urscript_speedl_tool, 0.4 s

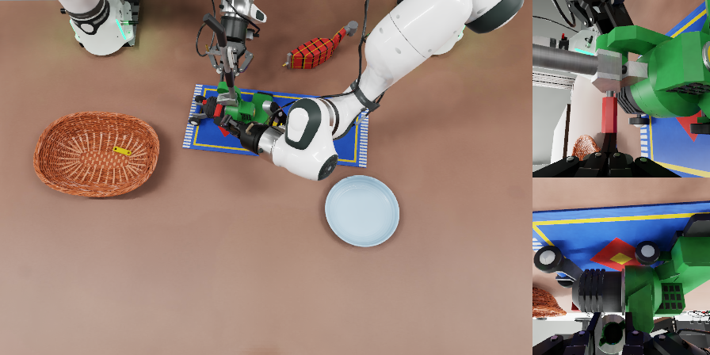R -127 935 620, -15 50 -85, 99 1 -17, 27. L -144 929 492, -75 38 54, 42 91 -7, 0. Camera 1039, -2 94 33, 100 2 0

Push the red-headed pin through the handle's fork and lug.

speedl(in_tool([-0.001, 0.000, -0.001, 0.00, 0.00, 0.00]), a=5) # right
rq_move(180) # right
speedl(in_tool([0.000, -0.001, -0.001, 0.00, 0.00, 0.00]), a=5) # left
rq_move(254) # left
